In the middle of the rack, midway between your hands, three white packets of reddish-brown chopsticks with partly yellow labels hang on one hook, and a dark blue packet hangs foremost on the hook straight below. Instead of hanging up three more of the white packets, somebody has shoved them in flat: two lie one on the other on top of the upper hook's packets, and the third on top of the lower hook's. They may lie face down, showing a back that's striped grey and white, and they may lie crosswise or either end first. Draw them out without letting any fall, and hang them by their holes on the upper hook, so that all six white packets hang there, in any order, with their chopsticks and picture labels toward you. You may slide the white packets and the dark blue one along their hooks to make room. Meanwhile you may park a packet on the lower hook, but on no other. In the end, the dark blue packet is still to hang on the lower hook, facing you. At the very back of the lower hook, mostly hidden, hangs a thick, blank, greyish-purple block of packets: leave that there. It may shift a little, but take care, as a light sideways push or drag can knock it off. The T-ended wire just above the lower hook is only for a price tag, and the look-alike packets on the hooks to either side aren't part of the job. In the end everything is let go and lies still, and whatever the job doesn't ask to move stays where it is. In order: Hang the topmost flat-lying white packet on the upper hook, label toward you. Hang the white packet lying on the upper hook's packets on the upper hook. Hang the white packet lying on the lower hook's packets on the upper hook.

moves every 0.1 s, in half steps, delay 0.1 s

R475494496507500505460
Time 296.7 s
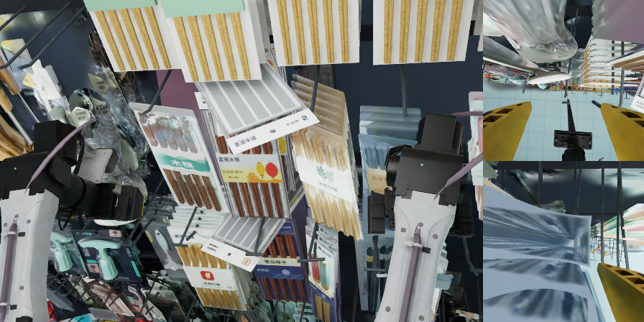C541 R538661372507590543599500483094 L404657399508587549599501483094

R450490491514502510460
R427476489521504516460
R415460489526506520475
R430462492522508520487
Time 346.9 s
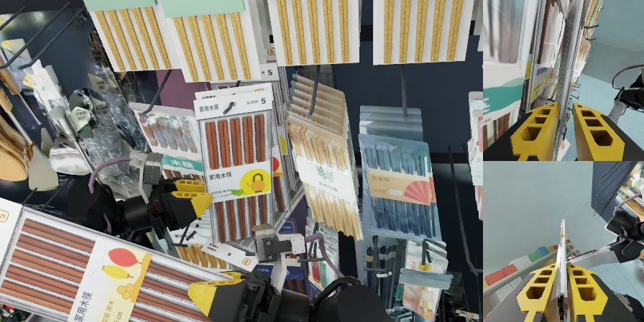C541 R459619328412454516483561577009 L455638381598487514510474404032

R537496548516528507492 L468508433469492463512
R540496552516530507492 L466504435464496456500
R541504556515532505492 L465500441463502452500
R537510558513530502492 L464496446461506450500
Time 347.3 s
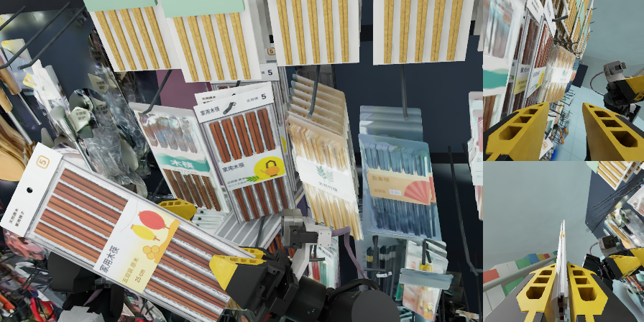C541 R466617335419447526493552585009 L451636369594470517508471405044

R529520560508528499492 L463492452463510452500
R520526557504522497492 L466488457469514455500
R512524543500514498492 L475492472474512466500
R509522537500512498492 L478498480476514470500
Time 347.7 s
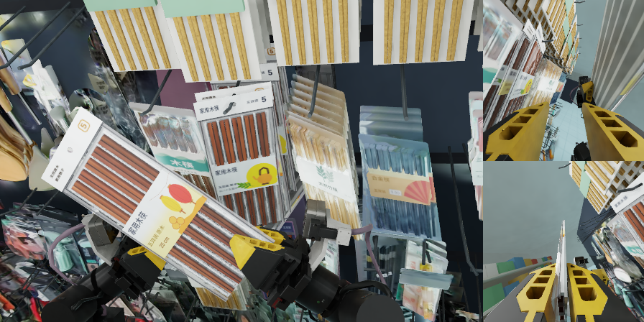C541 R471618343425444534507544589009 L445633360585450517498464407044

R508522533502512500492 L479498475485512472500
R510520533502512500492 L482502477487512474500
R508522533500512498492 L491502481488512480500
R507520529500512498492 L497500484491510485500
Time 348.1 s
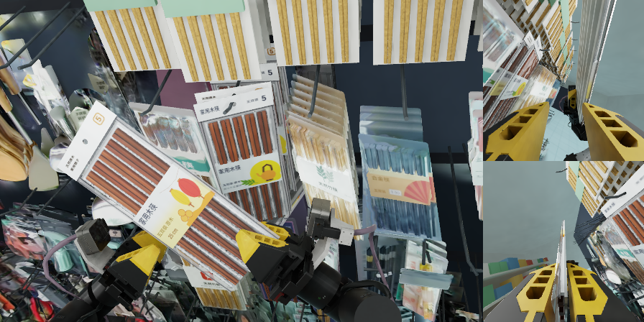C541 R473621348427443538513542590009 L442631356577439517488460409044

R506516523502510498492 L502500487494508489500
R506512519502508498492 L503504491497506492500
R505510515 L508504497497504494500
R502508512 L512504498
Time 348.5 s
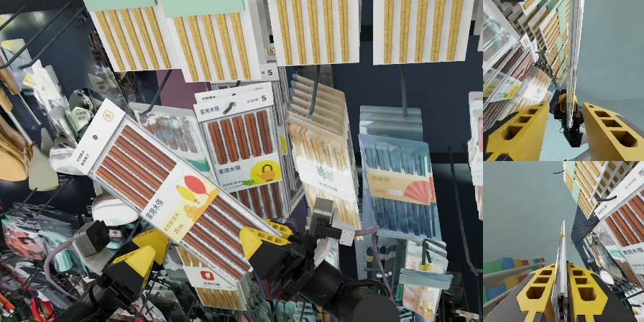C541 R474623350428443539516541590009 L442629355575435515483460410044

R502504510 L512502500
R502504510 L507498493
R502504510 L503498491
R502504510 L502496489
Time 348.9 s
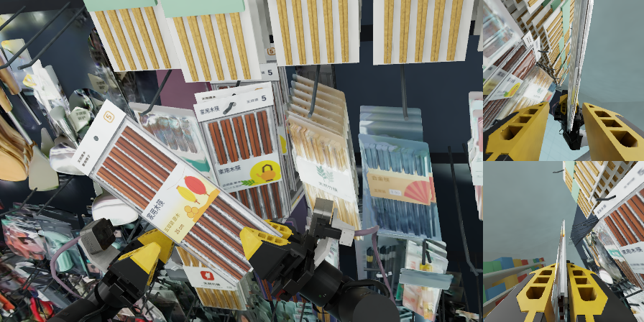C541 R474623350427443539517540590009 L443630356575436517483457411044

R502504510 L502498487
R502504510 L502498487
R502504510 L502498487
R501502508 L502498487
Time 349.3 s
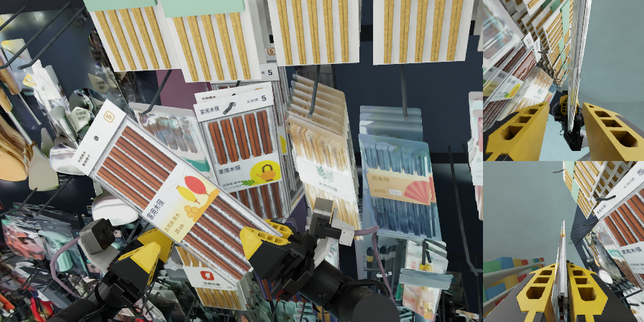C541 R474623350427444539517541590009 L443630356574435517484458411044

R503502506 L502498487
R503500504 L502498487
L502498487
L502498487
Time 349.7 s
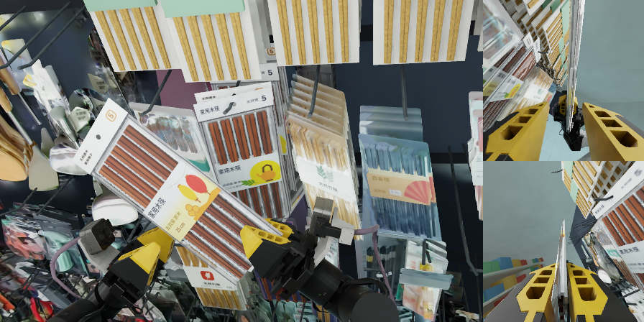C541 R474623351428444540518541590009 L443630356574435517483458411044

L503500491
L503500495
hold
hold
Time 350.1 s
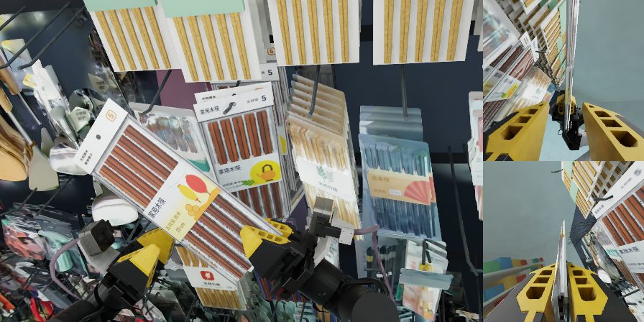C541 R474623351428444540518541590009 L443630355574435516482459411044

hold
L507502495
L511502494500500498500
L512498490503496495500
L511496492505492493500
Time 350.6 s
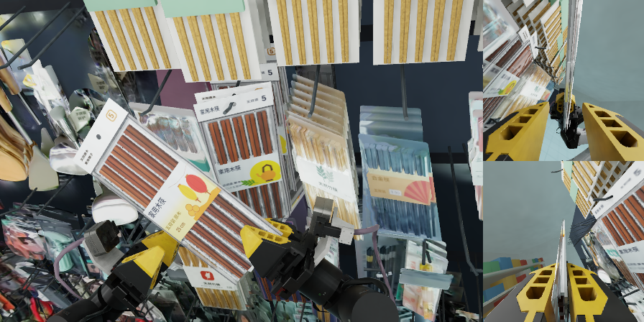C541 R474623351428444540518541590009 L446630354575436515480456412044

L514486499507490493500
L518478507505490495500
L523468514504490497500
L528466517504492497500
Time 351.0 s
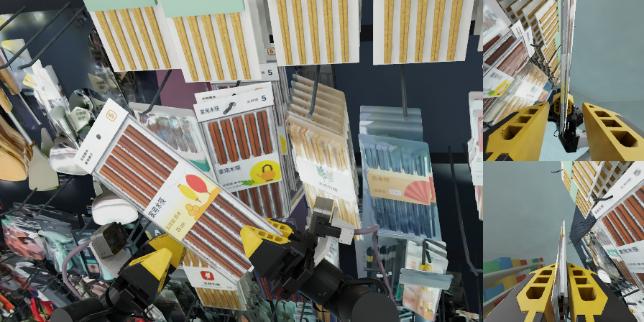C541 R474623351428444540518541590009 L449629353574434514480458412044

L527466515504492497500
L528472517502492498500
L519476513502494498500
L514482512502494498500
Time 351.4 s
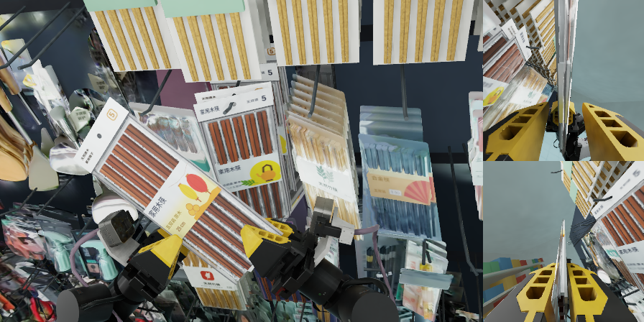C541 R474623351428444540518541589009 L453624354573433515480459411044

L508490509
L505494507
L503496506500498500460
L505498505500500502460
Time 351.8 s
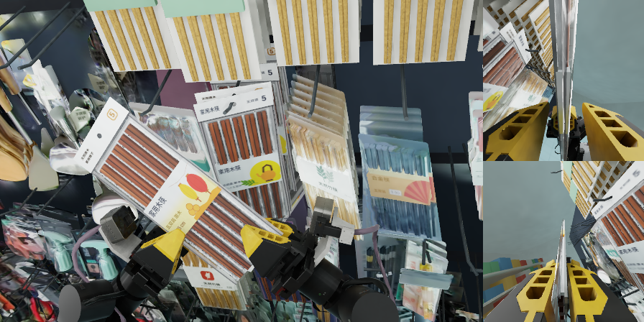C541 R474623351428444540518541589009 L454622355572433516482460410032

L505498503498500502480
L504498501500502502492
L502498500500502500492
L502498500500502500492
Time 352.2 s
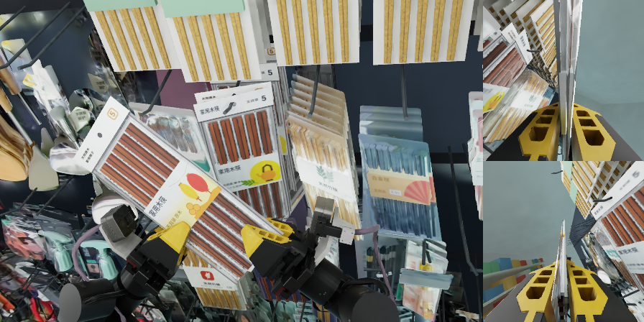C541 R474623351428443540518541589009 L454622355572433517483459410009

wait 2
R498500500500500500528
R498500500500500500528
R498500500500500500518
R498502498
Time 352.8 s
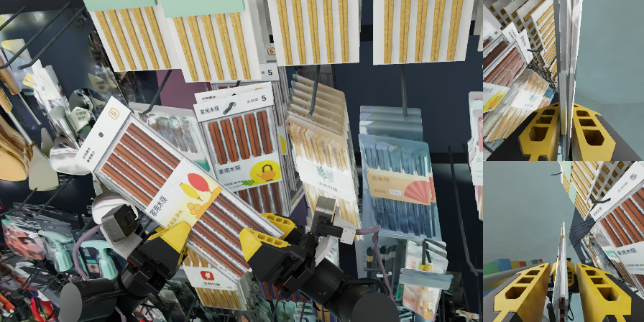C541 R474623351429443541518541589035 L455623356573433517483459411009

R498502498 L500496498
R495504497 L499496496
R506512489 L499496496
R519522482 L497494496
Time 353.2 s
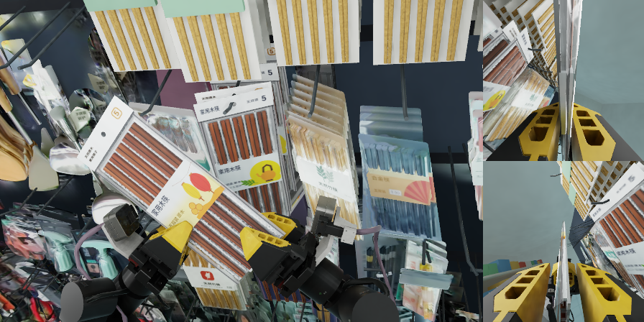C541 R475623352429443542519541589035 L455623356573434517483458411009

R526530477 L497494496
R524536473497490496500 L497494496
R520542474493488495500 L497494496
R518544474491486494500 L497494496
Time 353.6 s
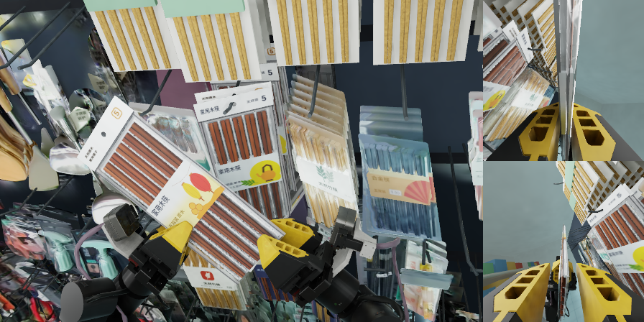C541 R481625349432440542523538590035 L455623356573434517483458411009

R514540475491484494492 L497494496
R509538480487484494492 L498496498
R512536498484492493500 L498496498
R520532511484502491500
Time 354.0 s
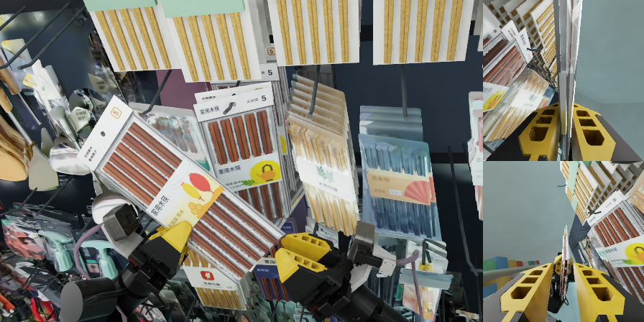C541 R486629345432439541523535591028 L455622356573433516482459411009

R523530524488514488500
R523534537489522486500
R521538539494528481500
R519538539502534475500
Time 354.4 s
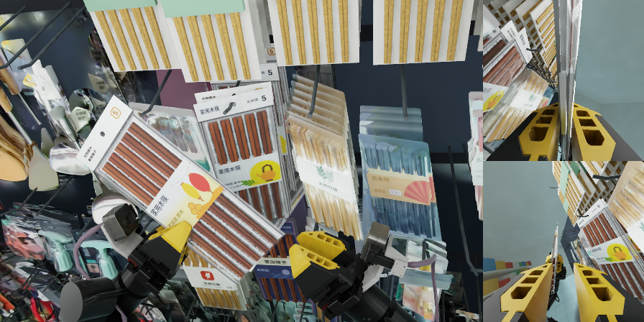C541 R491631349435443550534537586028 L455622356573433516482459411009

R517538538507538472500
R514536534512540467500
R516532532516542467500 L507510495502502510492
R520530533516544467500 L517518491505504517492
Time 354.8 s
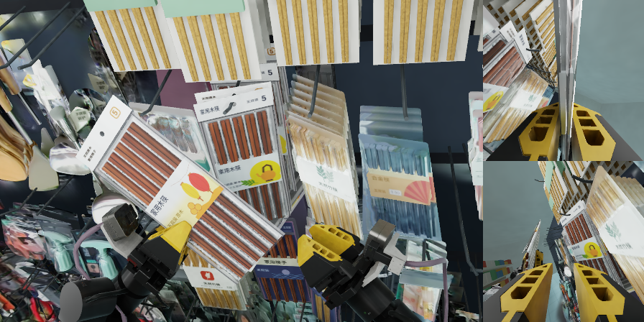C541 R495637357441451564556532576028 L455622355573434516482459411009

R522530533516544467500 L524530486507506527492
R520528531516544467500 L527534479512506532492
R517528529516544467500 L528540477517508540492
R517526527516544467500 L528542473522510541492
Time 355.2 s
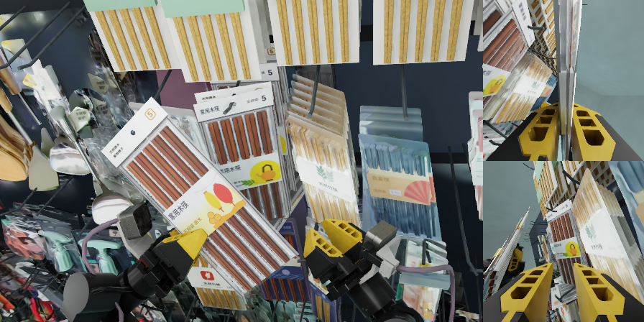C541 R499642363450455574575520563028 L461630355586450513486453413009

R517524525514544467500 L525544471524514542492
R519522525512542467500 L523548471526514544492
R516520520511540470500 L518548476528516542492
R515518518507536472500 L515546479529518539492
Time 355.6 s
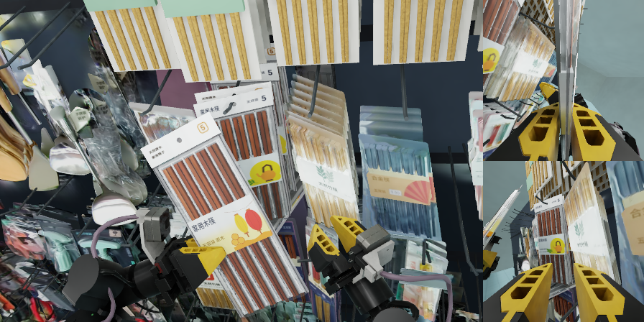C541 R502645367460458582589506546028 L466639352596473503490454412009

R510512510507524481500 L512538488527518536492
R507508505506514487500 L511536496524518534492
R500508502501506492500 L504516509522514522492
R494508501 L497496517523510512492
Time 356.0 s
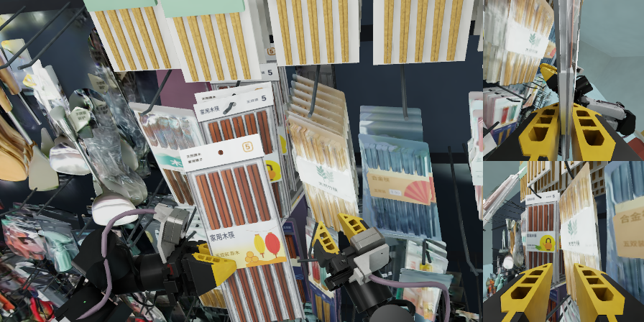C541 R504646369467458584593498536028 L468644352600492495492457410009

R492508499 L493488519517508505492
R491504497 L494492513513508504492
R491504497 L496496509507506503492
R491504497 L496494509507504503492
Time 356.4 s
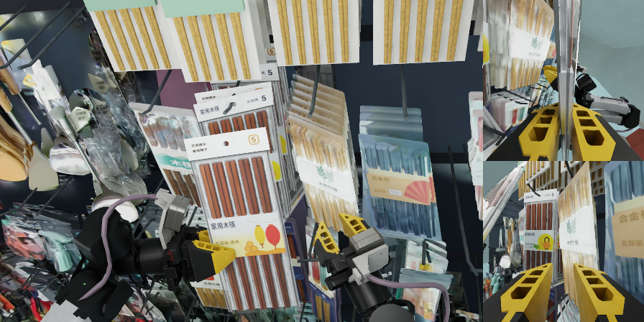C541 R504646369468459585594497534028 L468642356600496492491462408009

R491504497 L494492511
R491504497 L494492513
R491504497 L494494513
R491504497 L496498509
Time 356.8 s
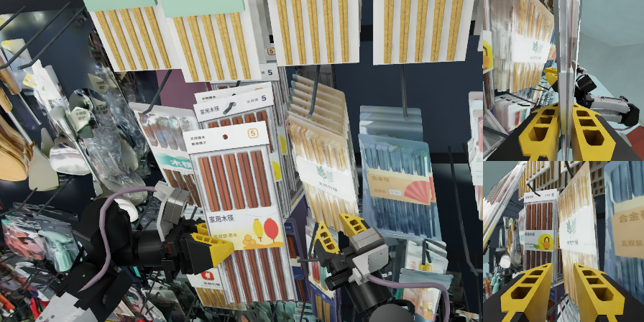C541 R504646369468459585594497534028 L467641358599497491490464407009

R491504497 L497502505
R491504497 L496504503
R491504497 L496504503
R491504497 L496504503
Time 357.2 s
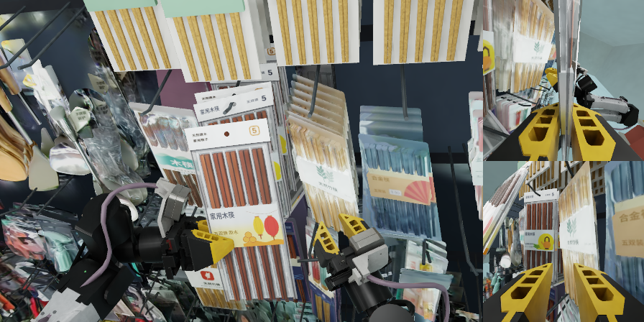C541 R504646369467459585594497534028 L467641359599497490490463408009

R491504497 L496504503
R494504499 L496504503
R496504499 L496504503
R496504499
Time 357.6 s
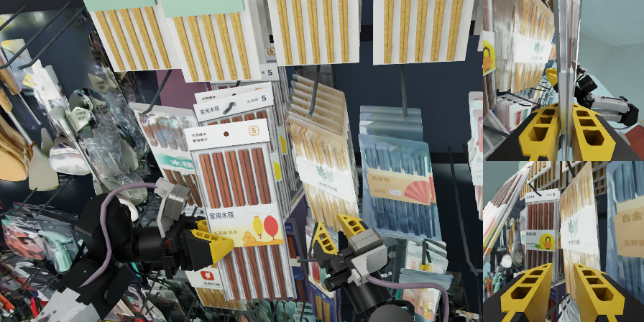C541 R504646369467459585594496535028 L467641359599497490490463407009

R496504499
R496504501
R496504501
R496504501
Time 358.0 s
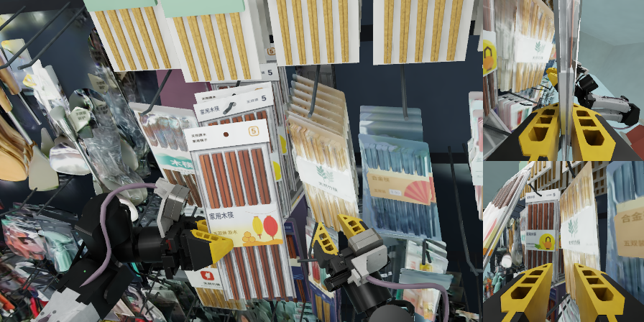C541 R504646369467459585594496535028 L467641359600498490490464407009

R496504501
R496504501
R496504501
R496504501
R496504501
R496504501
R496504501
R496504501
R496504501
R496504501
R496504501
R498504500
R498504500
R498504500
R498504500
hold
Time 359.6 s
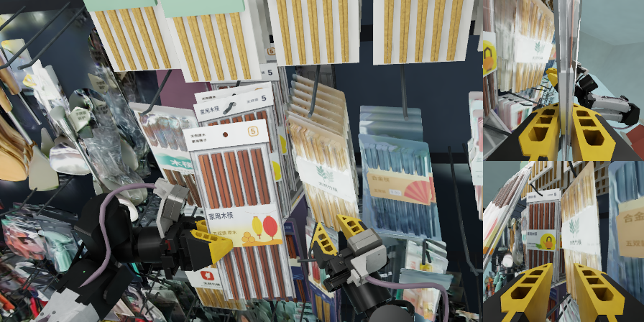C541 R503646368466459585593496536028 L467641359600498490490464407009

L499498506
L498496511
L496492513
L497490515498502500492
L499486516
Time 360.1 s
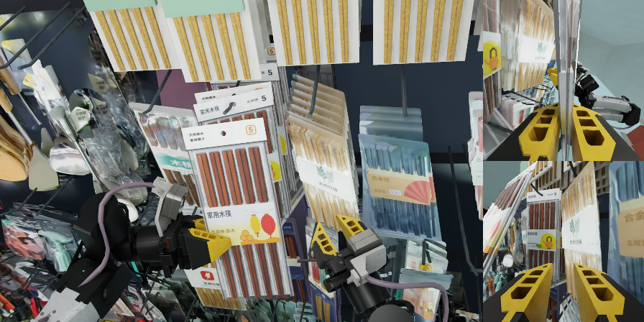C541 R503646369466459585593496536028 L466641360600498491491464407009

L502482514
L502478514
L502476514
L502480512
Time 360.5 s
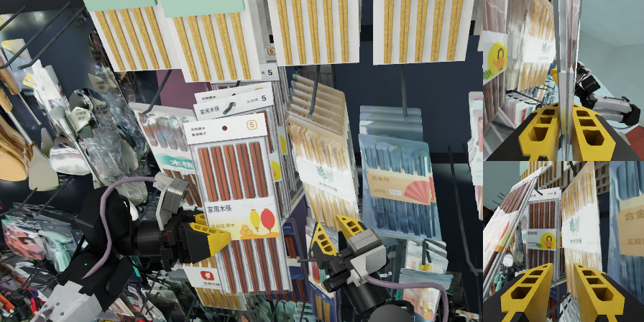C541 R503647369466460585593496536028 L466641363600498491491462408009

L503484506
L502484502
L502484502
L502484502
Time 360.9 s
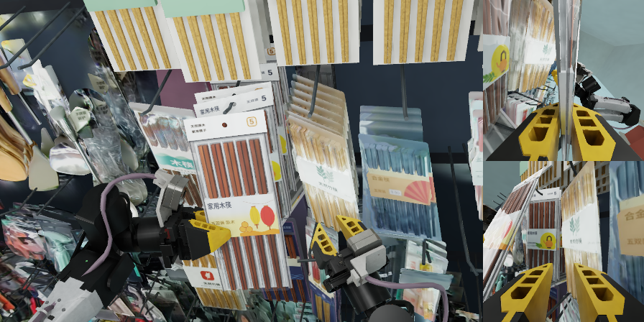C541 R503647369466460585593496536028 L466641364600498491491462408009

L502484502
L502484502
L502484502
L502488502
L502494502
hold
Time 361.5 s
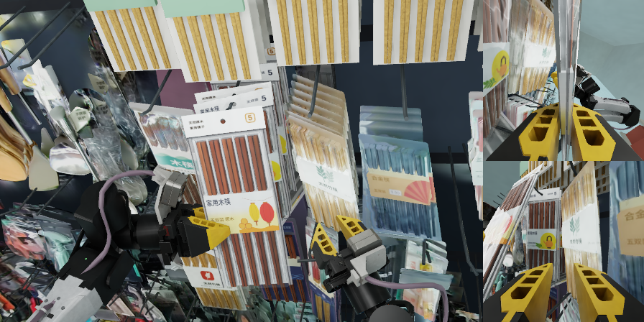C541 R503647369466460585593496536028 L466639364600498490490463407009

hold
hold
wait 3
L501500504
L499500508
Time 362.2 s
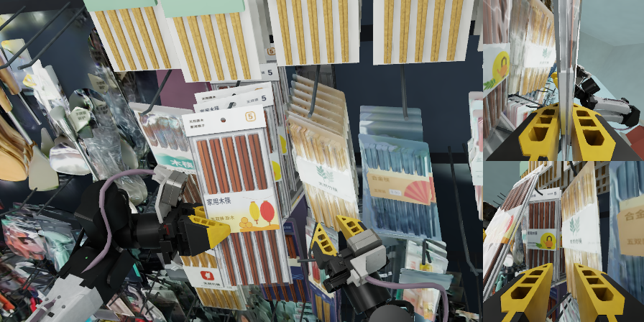C541 R503647369466460585593496536028 L466639364600498490490463407009

L500502512
L499502514
L499502518
L500502520
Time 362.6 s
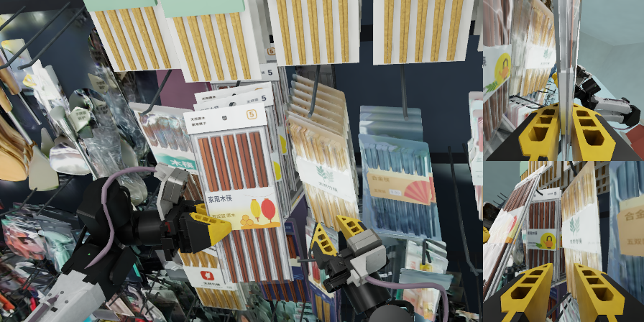C541 R503647369466460585593496536028 L467638366599498490489464407009

L499502514
L499506514
L499506514
L501508518
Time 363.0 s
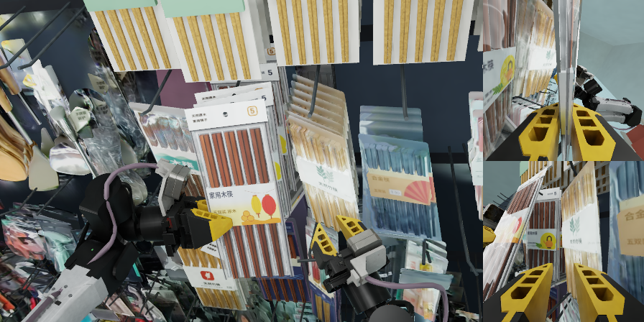C541 R503647369466460585593496536028 L467639368599497489489464407009

L502510520
L499508514
L498504511
L497502507
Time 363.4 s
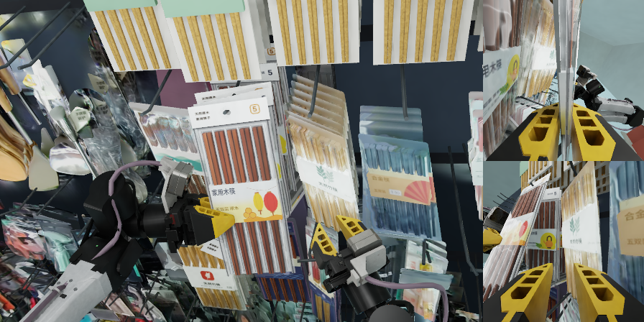C541 R503647369466460585593496536028 L468640370599497489489464407009

L497502505
L497502505
L497502505
L497502505
L497502505
L497502505
L497502505
L497502505
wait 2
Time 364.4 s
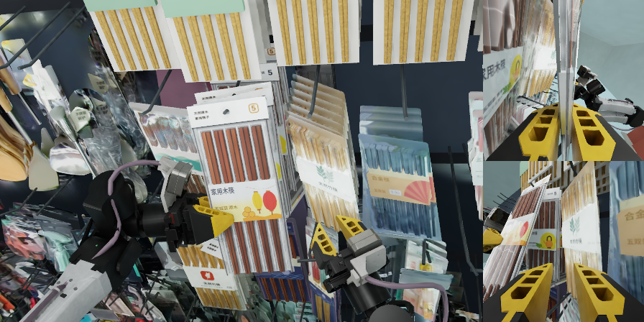C541 R503647369466460585593496536028 L467640370599498490490464407009

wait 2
L501506506500500502492
L502508512502498502492
L505510517504498501492
L503510518508498499492
L504512520508496499492
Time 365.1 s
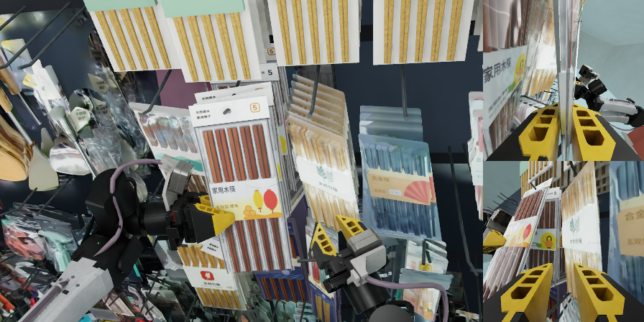C541 R503647369466460585593496536028 L468641372600498490490465407009

L504514520506496501492
L504516522504496501492
L505514526506496501492
L503508518506498501492
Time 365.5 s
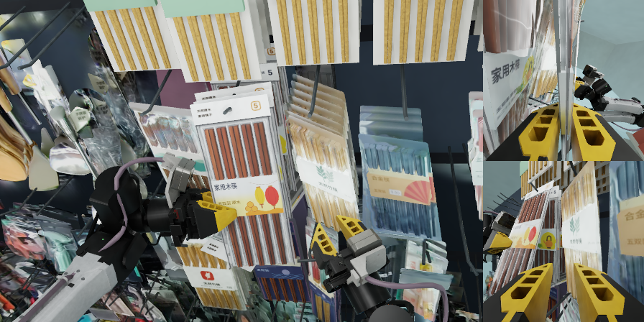C541 R503647369466460585593496536028 L468642375600498491491467406009

L503506518
L501506518504498501492
L502506520
L502506520504498501492
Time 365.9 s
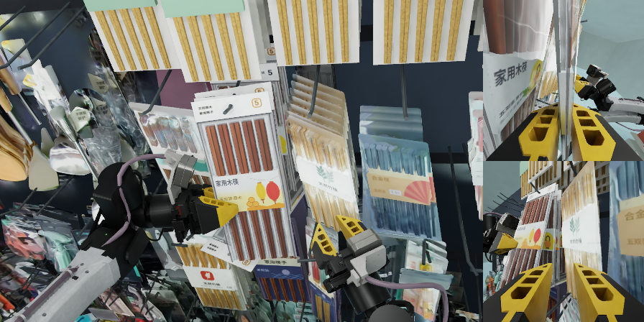C541 R503647369466460585593496536028 L468642378600498492492469405009

L502506520504496501492
L504506520505496503492
L503506516
L502504512
